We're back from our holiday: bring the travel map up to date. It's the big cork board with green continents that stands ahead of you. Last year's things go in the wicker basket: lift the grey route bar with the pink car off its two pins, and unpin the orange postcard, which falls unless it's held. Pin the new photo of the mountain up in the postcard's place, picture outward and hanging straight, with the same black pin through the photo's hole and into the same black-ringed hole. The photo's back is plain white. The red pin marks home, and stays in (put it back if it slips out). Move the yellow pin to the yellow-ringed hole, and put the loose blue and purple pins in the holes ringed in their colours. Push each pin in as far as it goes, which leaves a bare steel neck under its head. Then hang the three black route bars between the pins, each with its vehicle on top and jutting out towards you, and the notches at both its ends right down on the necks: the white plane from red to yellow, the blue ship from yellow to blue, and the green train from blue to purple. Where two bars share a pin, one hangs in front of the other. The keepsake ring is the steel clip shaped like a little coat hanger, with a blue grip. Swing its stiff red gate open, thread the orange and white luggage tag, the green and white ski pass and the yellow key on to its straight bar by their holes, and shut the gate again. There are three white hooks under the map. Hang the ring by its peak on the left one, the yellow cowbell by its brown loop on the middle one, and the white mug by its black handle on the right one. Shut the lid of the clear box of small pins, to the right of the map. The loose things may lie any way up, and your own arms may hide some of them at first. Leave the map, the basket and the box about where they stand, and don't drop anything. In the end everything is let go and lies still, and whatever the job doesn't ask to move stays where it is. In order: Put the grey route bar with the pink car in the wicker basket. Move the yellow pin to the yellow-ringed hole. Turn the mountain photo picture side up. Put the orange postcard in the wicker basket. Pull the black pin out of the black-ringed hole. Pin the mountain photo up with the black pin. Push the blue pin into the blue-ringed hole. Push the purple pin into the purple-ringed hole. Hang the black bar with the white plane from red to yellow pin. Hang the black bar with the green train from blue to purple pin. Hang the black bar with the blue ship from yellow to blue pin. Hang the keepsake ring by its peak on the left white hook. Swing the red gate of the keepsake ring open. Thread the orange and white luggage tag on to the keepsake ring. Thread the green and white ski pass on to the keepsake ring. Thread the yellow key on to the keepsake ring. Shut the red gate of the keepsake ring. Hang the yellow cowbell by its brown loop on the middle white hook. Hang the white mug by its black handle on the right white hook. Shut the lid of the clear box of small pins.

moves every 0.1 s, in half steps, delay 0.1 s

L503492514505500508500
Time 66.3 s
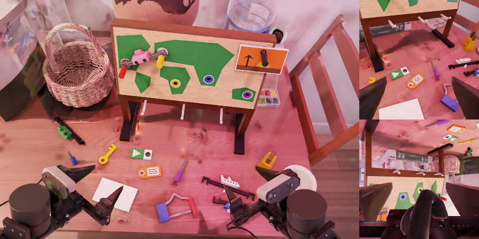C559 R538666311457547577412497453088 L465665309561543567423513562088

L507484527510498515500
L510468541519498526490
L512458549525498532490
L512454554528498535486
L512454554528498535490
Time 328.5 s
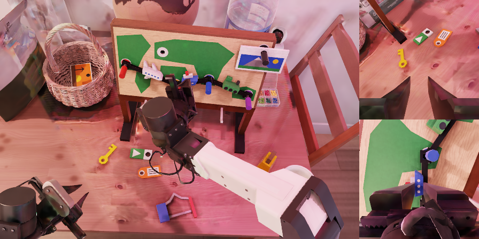C559 R515649370527515595524595479013 L448680307542563565433473569023

R499510497
R500500500
hold
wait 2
R500500500500500500514
R500500500500500500512
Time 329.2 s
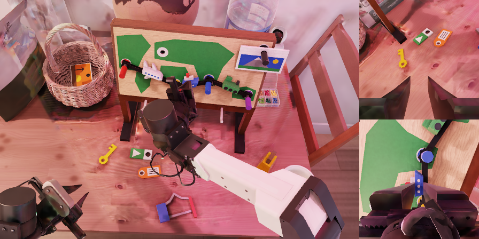C559 R515651370526515595524595479013 L448680307542563565433473569023

R500500500500500500509
hold
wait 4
R494498482
R489494465
R486492454
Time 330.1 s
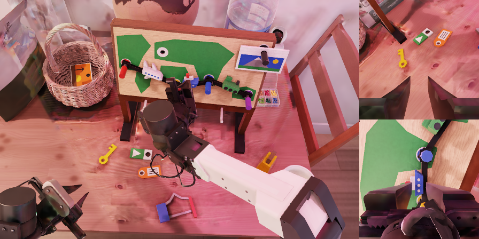C559 R515651369526515595524595479023 L448680307542563565433473569023

R490492454
R501496449497500501500 L514504497494502506500
R509498442493498503500 L528510496488506512500
R526504438486492508500 L538514495483508516511
R538510437482488510500 L541514494481506516511
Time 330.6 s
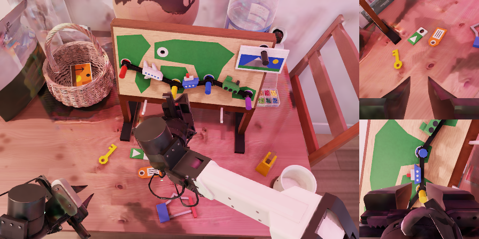C559 R514649356523518596523594477023 L452681306542568560438473574025

R534512448483488508500 L533510496482504515506
R535516454481488512500 L535510496481504516510
R545522453477484512500 L542512493478508517509
R543518460479486511500 L536512491482506515505
R545520464479486511500 L537514492481506516509
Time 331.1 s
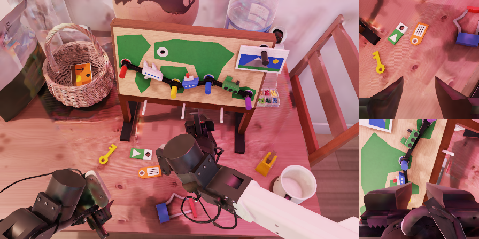C559 R524651344511534594518592465023 L462683305536582545447478582042

R552524464477484512500 L545514492477508519509
R543518472482486510500 L535512493481508516500
R543518472479484511500 L534516490481508516509
R553524467477482512500 L544518489479510520508
R543518472480484509500 L537516490482508517500
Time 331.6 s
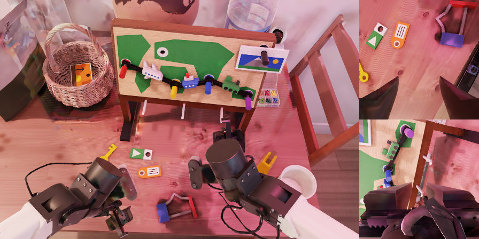C559 R535656337497548588513587452023 L472685304527592529457485589057

R541520471479482508500 L537520490480508518509
R552524468475480510500 L547528489475510522509
R536518475484484507500 L532522489481508516505
R524518475485484505500 L530528485481508516500
R528516477484486507500 L536532487480508518500
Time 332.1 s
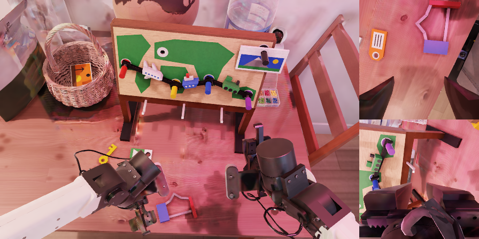C559 R546660331484560579512580442023 L483689303516598513466493594067

R523510481487488506500 L531530488482506515500
R513510482491490504500 L519526488486504512500
R510510483492490502500 L516528489488504512500
R512508484492492502500 L516530489488506509500
R508508486493492503500 L513524489489504507500
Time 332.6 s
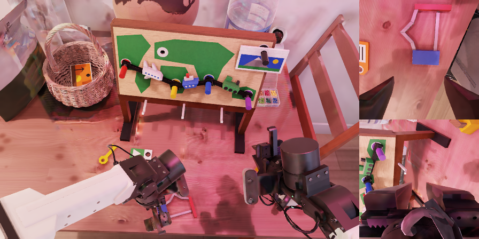C559 R551662328476564573512576436023 L490695302507600502471500596067

R503506490496494502500 L507514492491502506500
R500504493 L503514490494502506500
R499502495 L502516492495502504500
R499502495 L502520492495502504500
R499502495 L504520493495502504500
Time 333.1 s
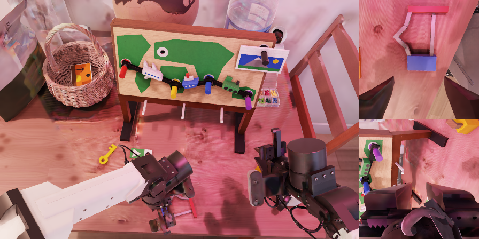C559 R552662327474565571512575435023 L492698302504600498472503596067

R499502495 L504520493495502504500
R499502495 L503516495495502504500
R498502496 L500510496
L499506495
L499504495
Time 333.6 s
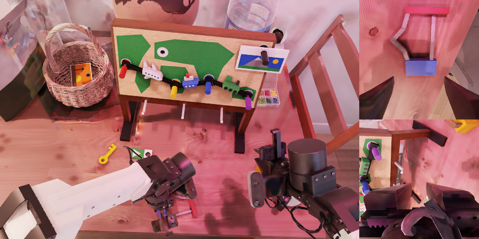C559 R552662327474566571513575435023 L493701302503600497473504596067

L500504493
L497504493
L497506493
L497506493
L497506493
L497506493
L497506493
L497504493
L499502495
L498502496
hold
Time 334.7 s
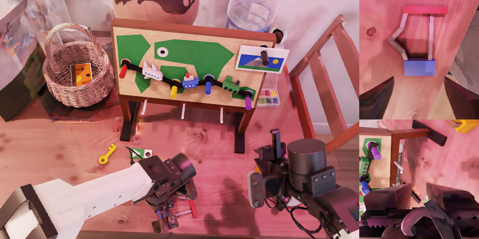C559 R552663327474566571513575435023 L493701301502600496473505596067

hold
L498508499
L498512499
L500516500
L500512500
L502512501
L502514501
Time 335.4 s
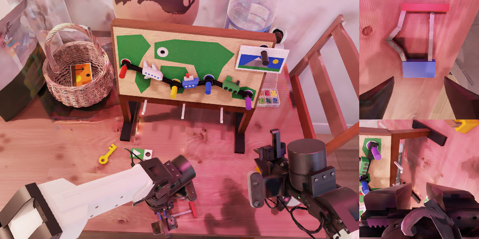C559 R552663327474566571513575435023 L493704301502600495473505596067

L502512501
L500512500
L500514500
L500512500
L502512501
